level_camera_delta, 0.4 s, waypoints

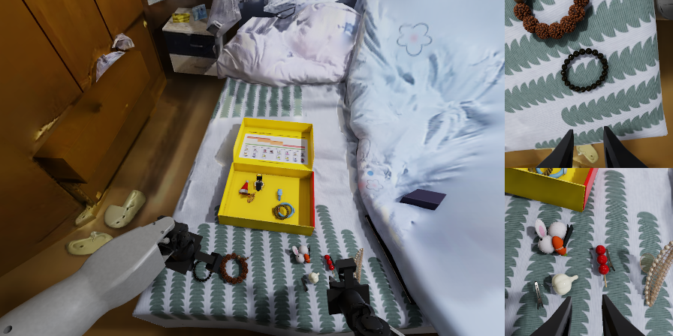R 225 745 173, -4 71 71, 99 -6 11, 25. L -188 735 223, 0 100 2, -32 2 -95, 25. Base. Camera 876, -1 80 60, 100 1 0

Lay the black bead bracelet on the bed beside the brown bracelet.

done
